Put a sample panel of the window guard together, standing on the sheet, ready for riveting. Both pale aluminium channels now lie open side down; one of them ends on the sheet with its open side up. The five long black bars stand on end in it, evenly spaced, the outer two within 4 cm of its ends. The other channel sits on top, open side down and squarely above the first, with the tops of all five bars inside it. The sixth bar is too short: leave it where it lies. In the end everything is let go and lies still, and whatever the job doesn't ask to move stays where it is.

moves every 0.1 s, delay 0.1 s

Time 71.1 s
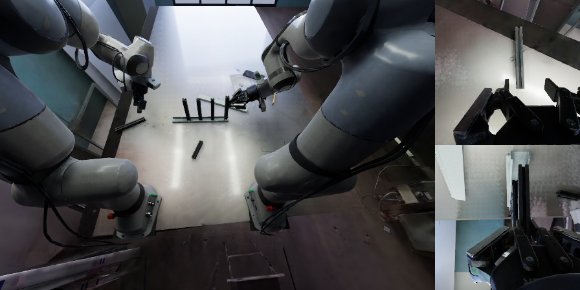C561 R516644391415552495506499400020e563522314 L389657389458587473446500584064e413525313

R495499504 L500497498
R498500503 L500497498
L500497498
L500497498
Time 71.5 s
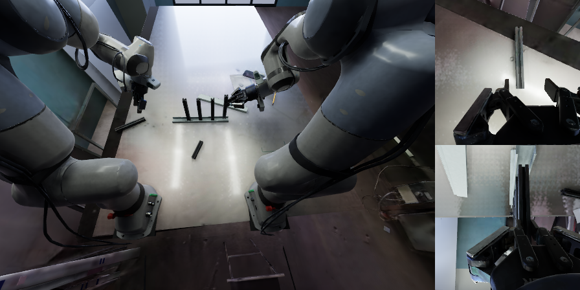C561 R515644392414550496505500400020e562522315 L389657389458587473446500584064e413525313

L500498498
L500499497
L500500497
L501501497
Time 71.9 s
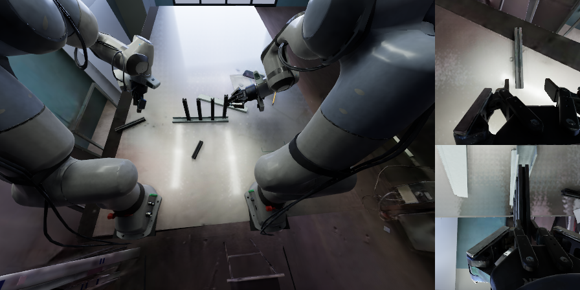C561 R515644393414550496505500400020e562523315 L389656389458587473446499584064e413525313

L501501498
hold
hold
hold
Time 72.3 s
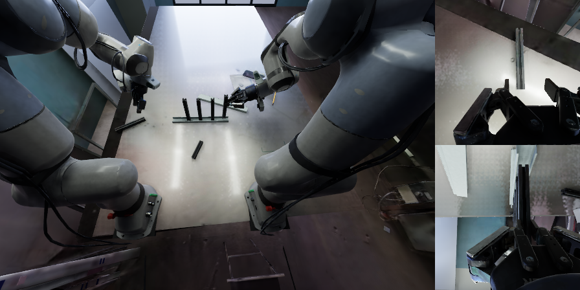C561 R515644393413550496505500400020e562523315 L389656388458587473446500584064e413525312

hold
R502503498 L498505499
R502507496 L496509498
R502511498 L490522494
R501514500 L484534492
R501515499 L479546490
R501514499 L477553489
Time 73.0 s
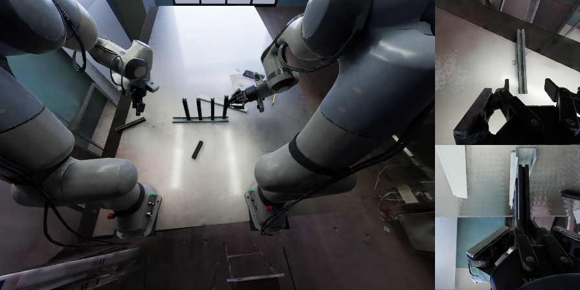C561 R515646392413549496505500400020e563523316 L385661385457586473446500584064e412525314

R501510499 L480550492
R501507500 L483544495
R501504501 L488532499
R501503501 L492522502
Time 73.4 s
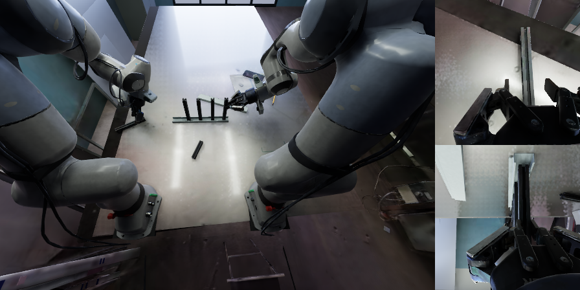C561 R515648391413549495505500400020e563524318 L380673381458586473446501584064e410528318

R501503501 L495514504
R501503501 L497510505
R501503501 L497508506
R501503501 L497508505
